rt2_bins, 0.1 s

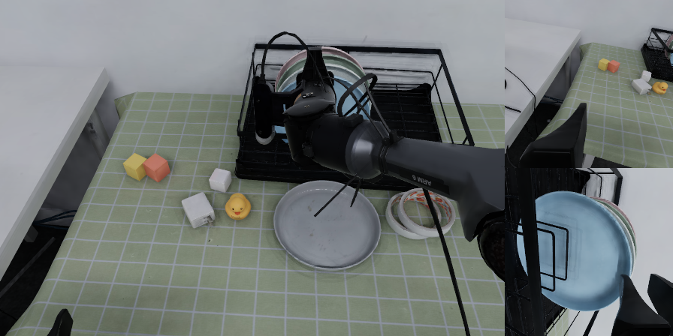R 558 -59 206, 90 -16 -40, 41 3 91, 22. L 176 297 197, 95 0 -32, 4 -99 12, 100. Camera 21 35 615, 66 2 -75, -1 -100 -4

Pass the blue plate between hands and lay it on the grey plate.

0 132 126 128 128 131 128 199 128 128 128 128 128 128 0
